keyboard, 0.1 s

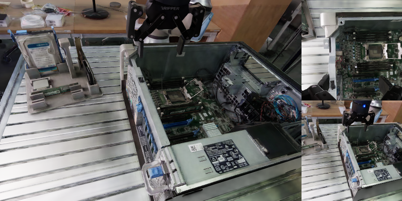R 46 190 334, 3 100 7, 97 -5 23, 87. Camera 415, 9 72 69, 99 -13 0

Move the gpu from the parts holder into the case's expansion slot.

> a23 f1 w9 q2
